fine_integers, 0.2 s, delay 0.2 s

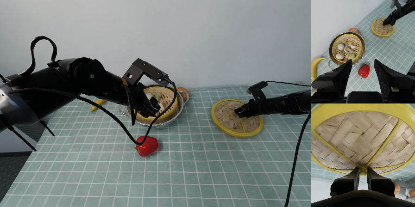R 433 -317 55, 56 27 -79, -43 90 0, 14. L 321 64 250, 45 -43 -78, -74 -67 -6, 59. Camera 28 27 548, 69 5 -72, -1 -100 -7
43278,-31744,5541,-5412,24265,1937,1367,32128,6445,25000,25294,-11539,9164,5875

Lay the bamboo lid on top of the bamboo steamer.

43133,-31486,9613,-5449,24305,1929,0,32129,6445,25000,25294,-11539,9164,5976
